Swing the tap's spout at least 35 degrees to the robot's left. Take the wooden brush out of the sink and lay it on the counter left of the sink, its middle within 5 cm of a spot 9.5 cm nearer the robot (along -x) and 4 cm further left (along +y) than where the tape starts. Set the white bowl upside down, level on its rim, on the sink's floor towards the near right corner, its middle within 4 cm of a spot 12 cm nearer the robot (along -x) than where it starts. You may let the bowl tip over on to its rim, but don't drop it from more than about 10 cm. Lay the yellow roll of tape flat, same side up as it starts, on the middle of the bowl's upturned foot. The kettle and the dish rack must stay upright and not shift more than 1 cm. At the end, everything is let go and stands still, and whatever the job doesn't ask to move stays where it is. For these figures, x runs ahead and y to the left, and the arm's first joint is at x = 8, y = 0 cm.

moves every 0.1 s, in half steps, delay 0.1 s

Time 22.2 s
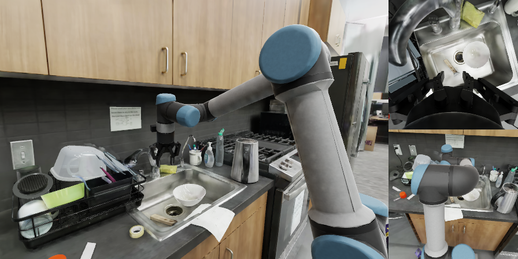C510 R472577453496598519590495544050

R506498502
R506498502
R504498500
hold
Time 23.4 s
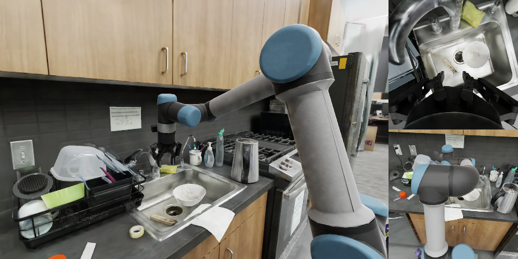C510 R473579453496598518588495548050

R482696505483434487500
R486730499479422485500
R494746490477418485500
R501740484477418487500
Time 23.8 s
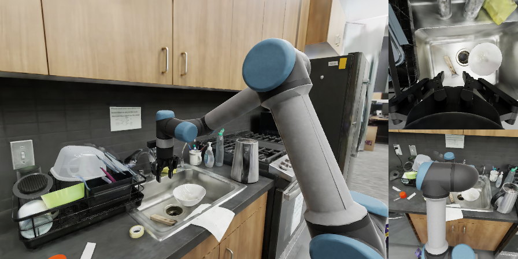C510 R471602454497600510570495571050

R507714482480428491500
R507668482484444495500
R507614486490462496500
R506570492494478498500
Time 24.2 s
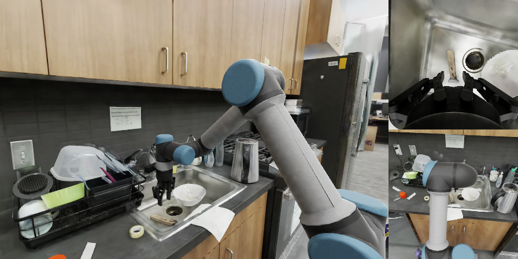C510 R471626452499600501548499588050

R504540496496488498500
R502522498
R500514498
R500510500
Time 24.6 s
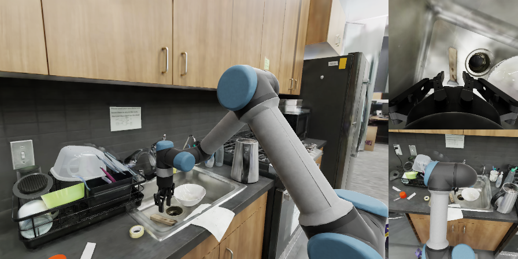C510 R472630451500600500543500590050

R500506500
hold
hold
hold
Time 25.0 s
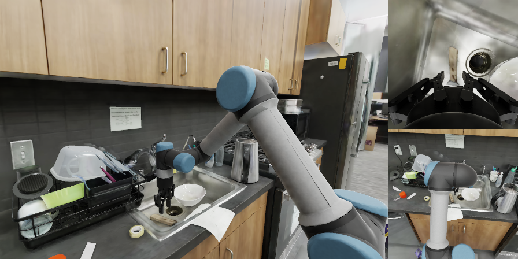C510 R472631451500600499543500590050

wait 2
R500510500
R500520500
R500528500
R500532498
R500534498
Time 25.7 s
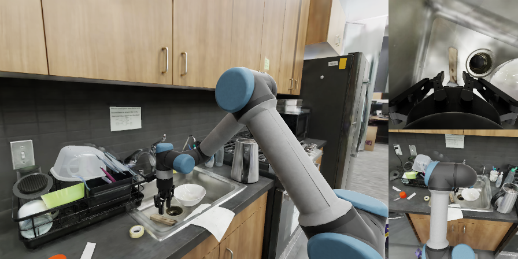C510 R471633451500600500543500590050

R502534498
R502530496
R502528496
R502526496
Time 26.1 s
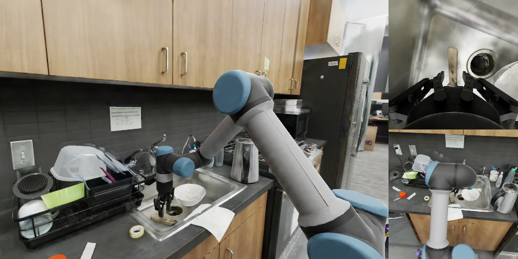C510 R471636451500600500543500590050

R502524496
R502522496
R502522496
R502520496
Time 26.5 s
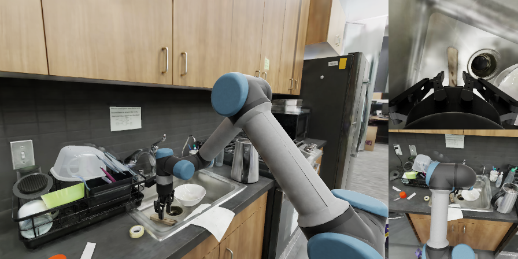C510 R471639451500600500543500590050

R502518496
R502516496
R502514496
R502512496
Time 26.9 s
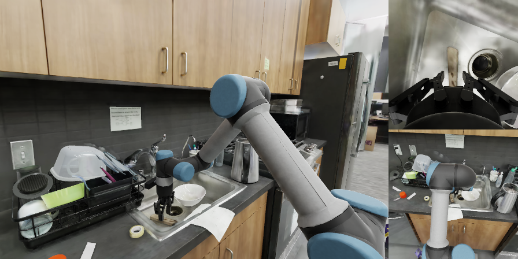C510 R471641451500600500543500590050

R502512496
R502512496
R502512496
R502512496
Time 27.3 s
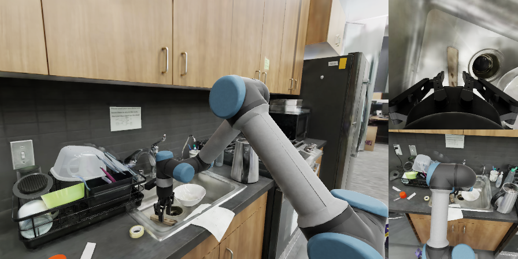C510 R471642451500600500543500590050

R502512496
R502510496
R502510496
R502510496
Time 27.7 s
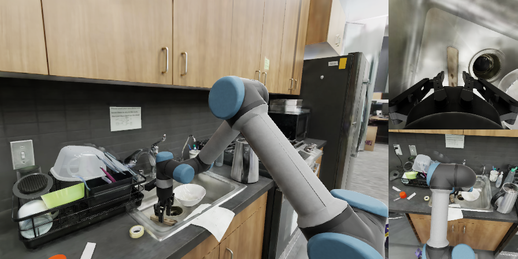C510 R471643451500600500543500590050

R502512496
R502512496
R502510496
R502508496500500500460
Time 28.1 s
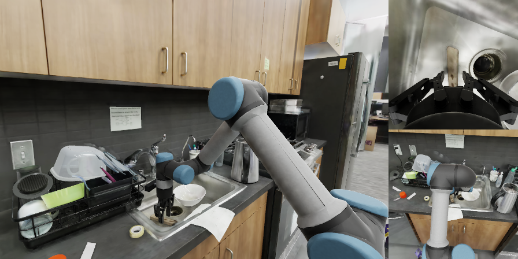C510 R471644451500600500543500590050

R502506496500500500460
R504504496500500500460
R502504496
R502502496500500500464
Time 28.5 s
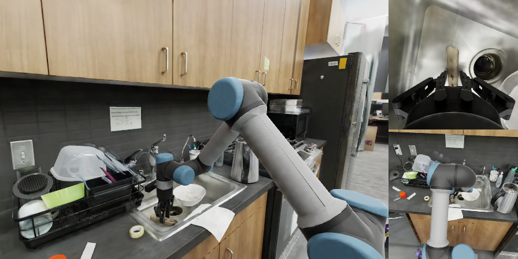C510 R471644451500600500543500590028

R502502496500500500472
R502502496500500500472
R502502496500500500472
R502502496
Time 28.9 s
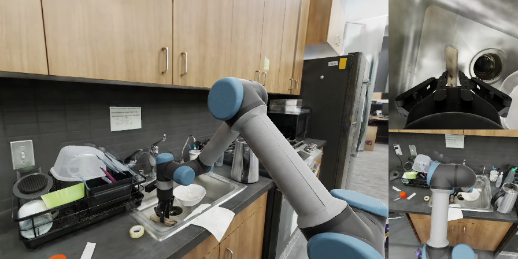C510 R471644451500600500543500590028

R502502496
R502502496
R502502496
R502502496
R502502496
R502502496
R502502496
R502502496
R502502496
R502502496
R502502496
R502502496
R502502496
R502502496
R502502496
R502502496
R506484494500496498490
R515438487500488498490
R531376477500476498490
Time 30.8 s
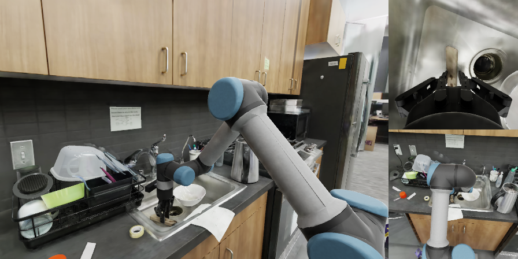C510 R471644451500600500543500590028

R552308462500462500490
R573256443500450500490
R564296451500458500490
R579286436500456500490
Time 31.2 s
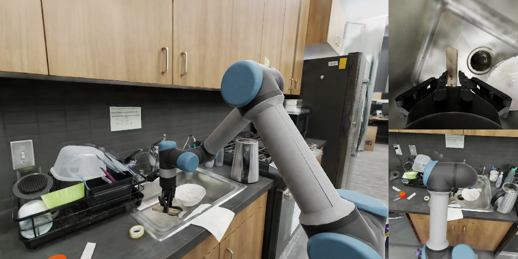C510 R478621446500600500528500596028

R589296428500456500490
R593308424500456500490
R583342432500464500490
R560390451500474500490
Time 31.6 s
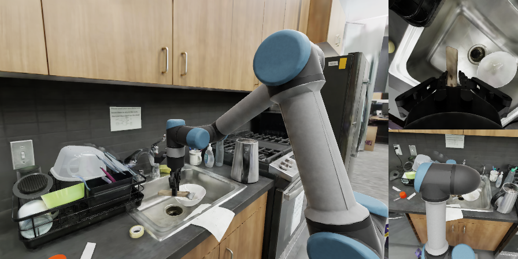C510 R488598438500600500510500599028

R539434470500484500490
R521464483500492500490
R510480492
R506488498
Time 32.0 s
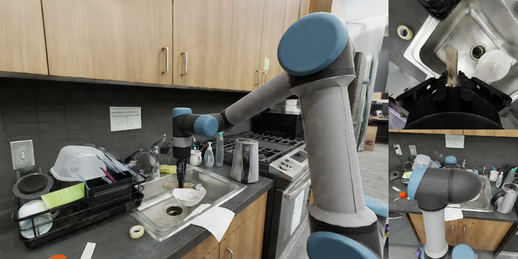C510 R492591434501600499504501600028

R502490500
R502494500
R500496500
hold
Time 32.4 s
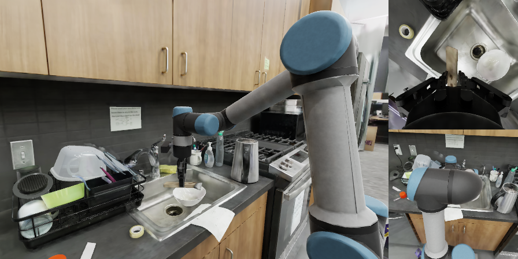C510 R492590434501600499503501600028

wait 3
R487504485500494500490
R455512440500478500490
R412522374500454500490
R372536296500430500490
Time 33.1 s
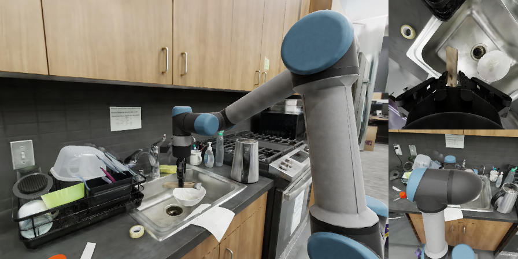C510 R490591430500600500499500600028

R389532319500438500490
R379540265500424500490
R412532320500442500490
R409538274500430502490
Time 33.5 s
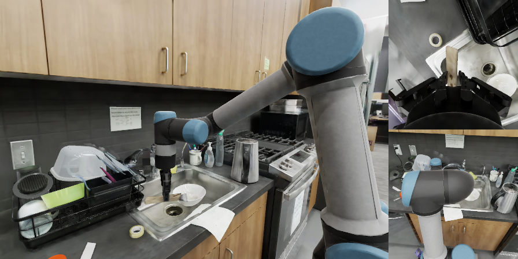C510 R477594409500600500474500597028

R416544244500422502490
R436536289500436500490
R448536286500438500490
R464528327500450500490
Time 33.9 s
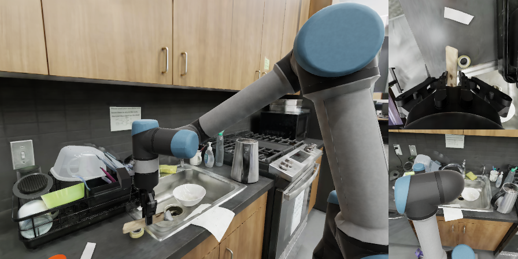C510 R466599379500600500445500584028

R476522375500466500490
R486514421500478500490
R492510454500488500490
R495506476500494500490
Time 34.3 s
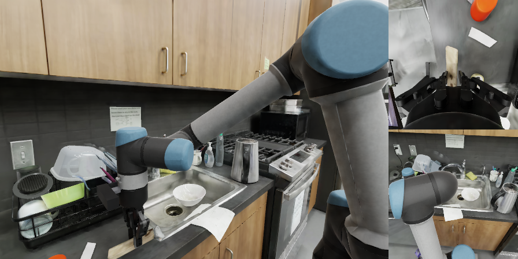C510 R464601365500600500434500575028

R495504488
R496504492
R498502496
hold
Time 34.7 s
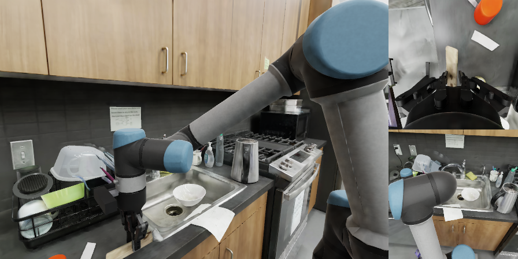C510 R464601364500600500434500575028

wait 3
R500508502
R500516502
R500522502
R502526502
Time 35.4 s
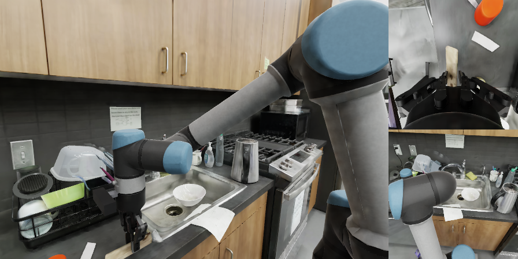C510 R463602364500600500433500574028

R502526502
R504526502
R504522500
R504520500
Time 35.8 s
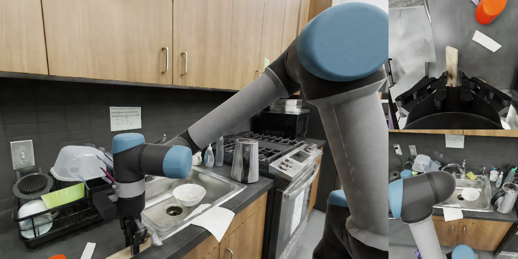C510 R463605364500600500433500574028

R504518500
R504518502
R504518500
R504518500
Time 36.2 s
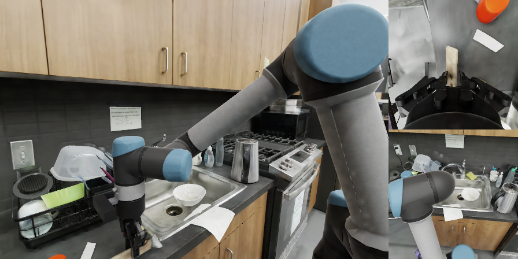C510 R463607364500600500433500574028

R504516500
R506514500
R506512500
R506510500
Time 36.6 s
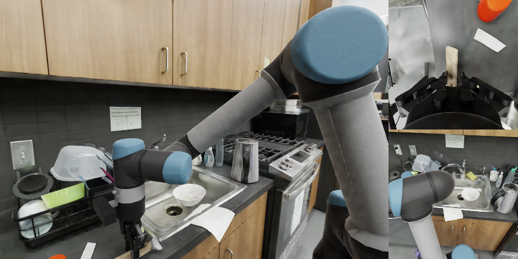C510 R463608364500600500433500574028

R504510500
R504512500
R504512500
R504512500
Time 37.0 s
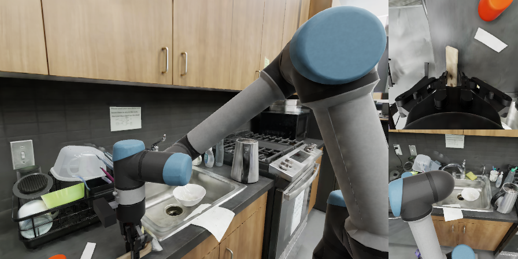C510 R463609364500600500433500574028

R506512500
R506512500
R506512500
R504512500
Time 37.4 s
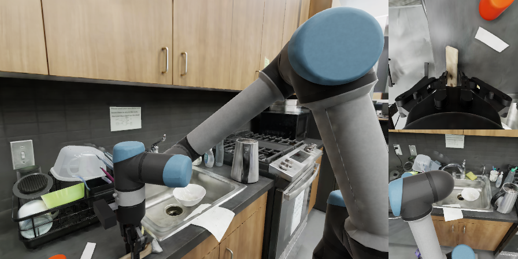C510 R463610364500600500433500574028

R504512500
R504508502
R504506500
R504506500
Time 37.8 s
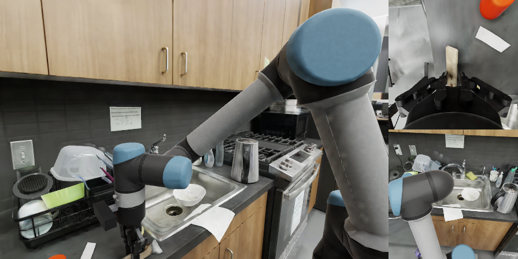C510 R463611364500600500433500574028

R506504500
R504504500
R504502502
hold
hold
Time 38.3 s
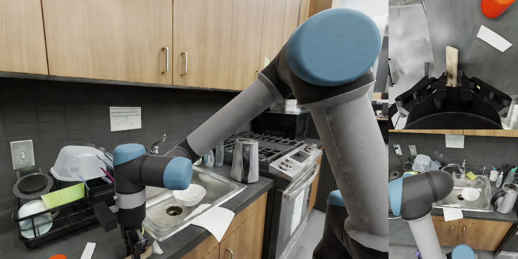C510 R464612364500600500433500574028

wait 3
R498498500500500500524
R498498500500500500524
R498498500500500500524
R498498500500500500524
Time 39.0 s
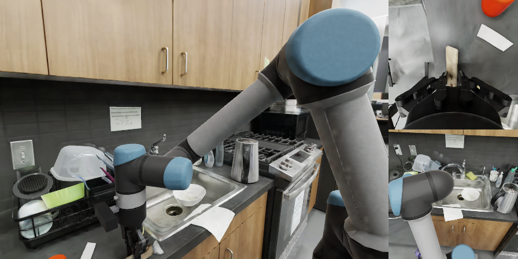C510 R464612364500600500433500575034

R498498500500500500518
hold
hold
hold
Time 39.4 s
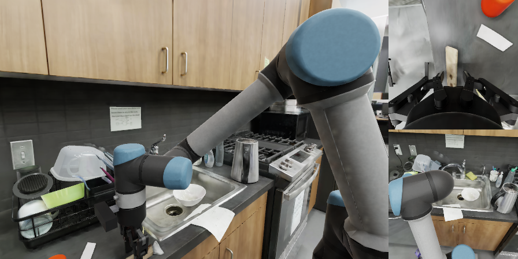C510 R463611364500600500433500575052

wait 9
R502498502502496500500
R508492508504490500500
R515480515506478498500
R525466525510466496500
R536450536514452493500
R546438546516440491500
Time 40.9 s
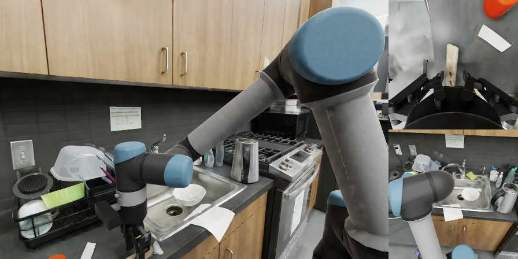C510 R465610365501600502428499569052

R555428554517430487500
R563420559519422483500
R569414563519416481500
R573410563519414477500
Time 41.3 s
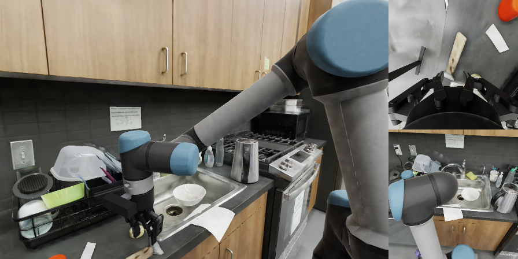C510 R470602371504599510412499547052

R575410561519416475500
R573414557517420475500
R571422553515426475500
R562430545513434475500
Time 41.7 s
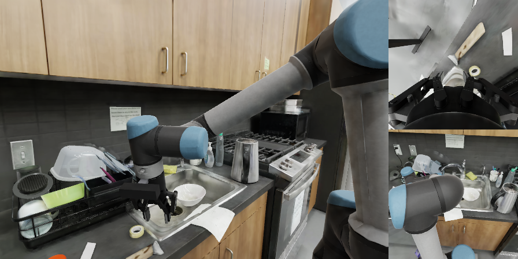C510 R480590379509597521401507509052

R554442538511446479500
R541458528507460484500
R527472519506474490500
R517484511504486494500
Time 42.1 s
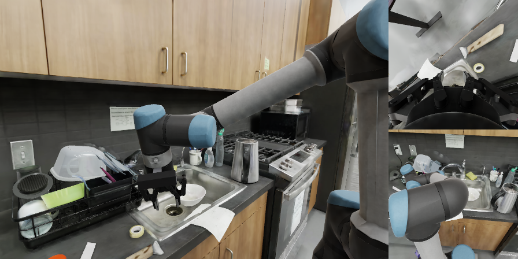C510 R485584383511596527402515489052

R510490506502492496500
R506496504
R506498502
R504498502
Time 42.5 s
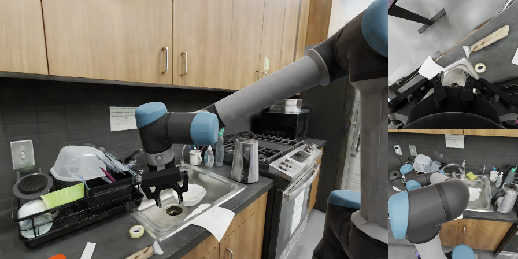C510 R486583384512595528402517485052

hold
hold
hold
hold
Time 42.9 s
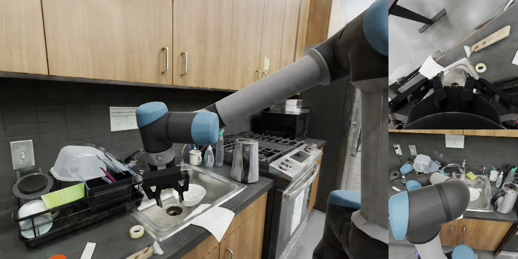C510 R487582384512595528403517485052

hold
R498502502
R493508514500496500500
R487514531502490498500
R478524553504482496500
R473536575504472492500
R469546598505464488500
R465556618507458484500
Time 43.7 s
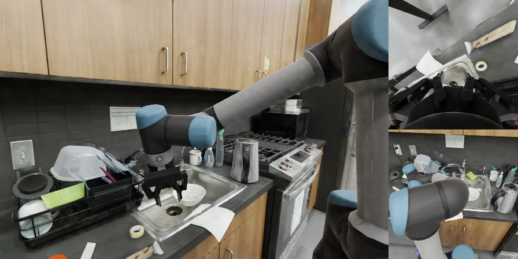C510 R485585391512595530404519477052

R464562636509452482500
R467570652509448478500
R474576663511446475500
R480580673511444471500
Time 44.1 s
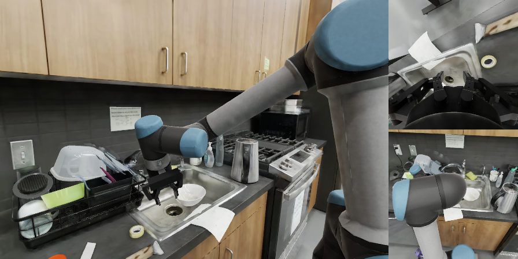C510 R481593408512592536413527460052

R490584679511442469500
R500584680510442465500
R510586678508444464500
R518584671508446464500
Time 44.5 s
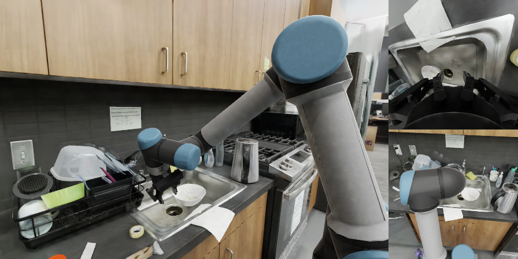C510 R480603429515589543429540442052

R526582663506450462500
R531578653506454464500
R536572638504458464500
R538566622505462468500
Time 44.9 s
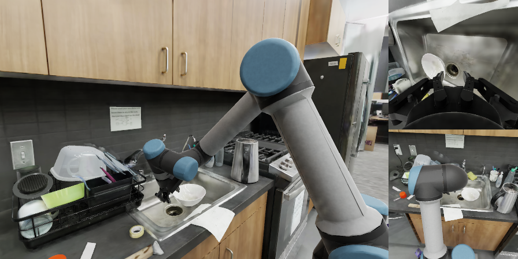C510 R483612448519585549449551431052

R535556602503468472500
R530546583503474476500
R523534559501482482500
R514522539501488488500
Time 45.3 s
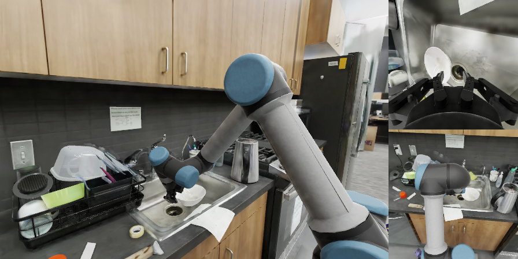C510 R488619460522582553465557426052

R507514522500494494500
R503508512
R500506506
R498504504
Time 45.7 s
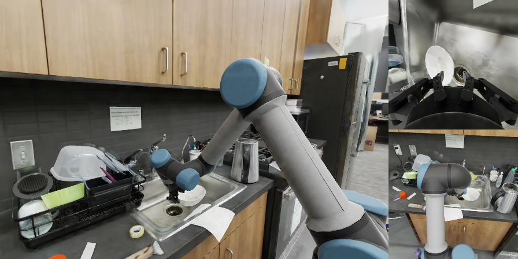C510 R489620462523582553468558425052

R498504502
R496502502
hold
hold
hold
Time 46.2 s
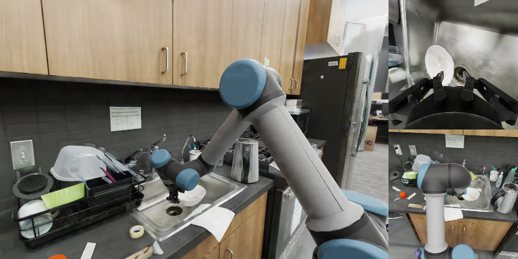C510 R489620462522582553468558425052

hold
hold
hold
R504510506500500500488
R505520512500500500488
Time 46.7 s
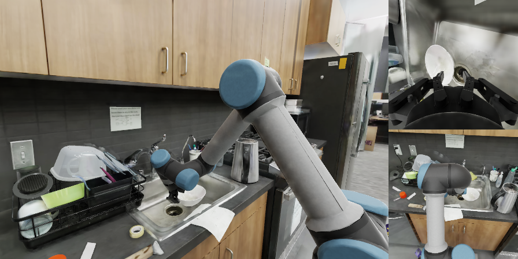C510 R488621463522582553468558425052

R507530520500500500488
R507536524
R507532524
R507534524
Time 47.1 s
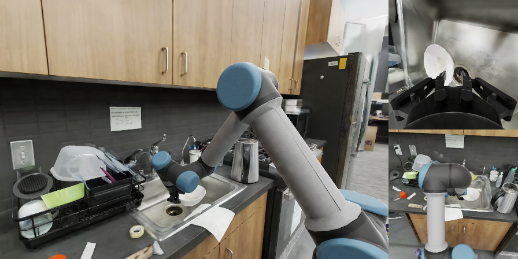C510 R489624465522582553468558425040

R507534524
R509536524
R509534524
R509532524
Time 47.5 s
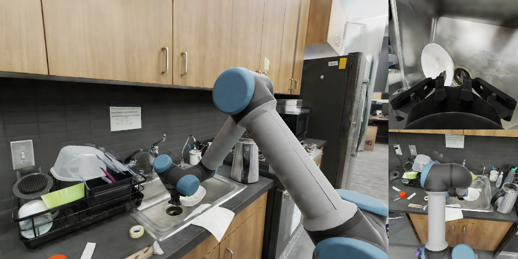C510 R490628467522582553468558425040

R507526520
R507524518
R507522518
R507522516
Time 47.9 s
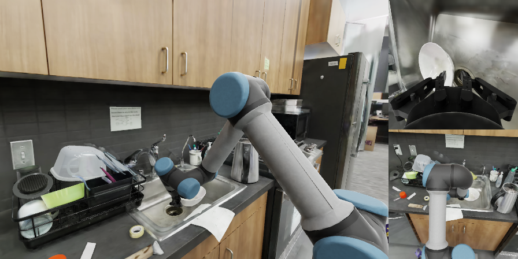C510 R491631470522582553468558425040

R507520516
R507520514
R505518514
R505516512
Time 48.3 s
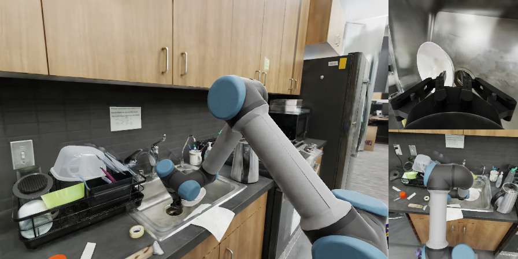C510 R492634471522582553468558425040

R505514512
R504512510
R502510508
R502510508
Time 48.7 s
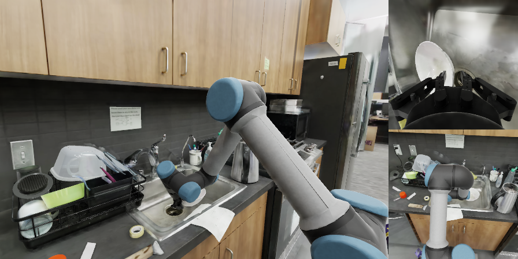C510 R492636472522582553468558425040

R502510508
R502508508
R502508506
R502506506
